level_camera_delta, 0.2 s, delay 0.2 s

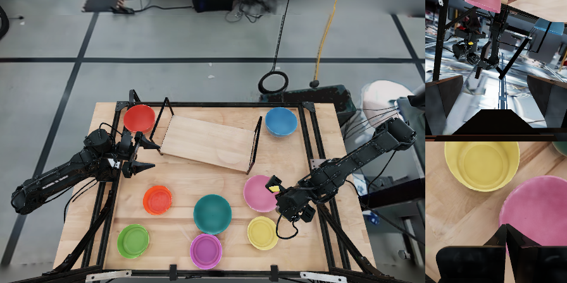R 242 828 124, -29 95 -10, -74 -15 65, 0. L -219 747 284, 99 6 -8, 6 29 96, 80. Camera 932, 0 91 42, 100 0 0

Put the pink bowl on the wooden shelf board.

R500510500500500500536 L500500500500500500500
